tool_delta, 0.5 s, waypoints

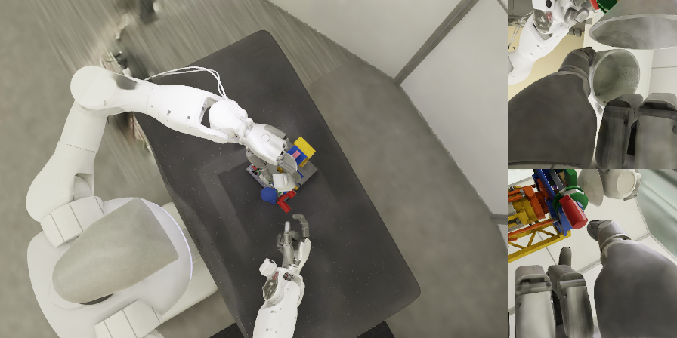R 107 1077 15, -34 -36 87, -53 -70 -49, 34, tips -49 -76 196, -46 -116 195, -23 -77 97, -4 -81 91, 15 -88 82. L 77 944 128, 43 73 -53, 86 -51 0, 53, tips -49 67 200, -49 133 199, -21 75 100, -1 76 94, 18 83 84. Camera 1322, 0 99 16, 100 0 0

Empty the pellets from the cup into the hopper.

R500500500500500500502t500500500i500501500 L484509486522562530457i500500500r500500500
